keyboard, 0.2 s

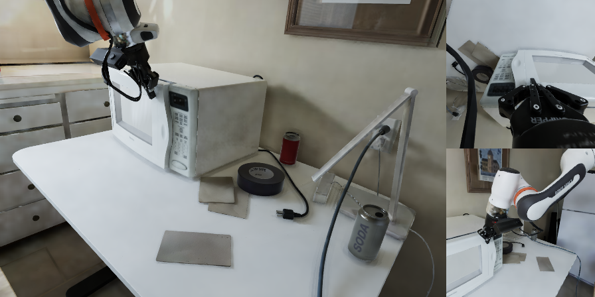R -210 212 899, 26 91 31, -74 -1 67, 0. Camera 479, 3 39 92, 100 -7 0

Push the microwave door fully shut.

> d5 r1 w4
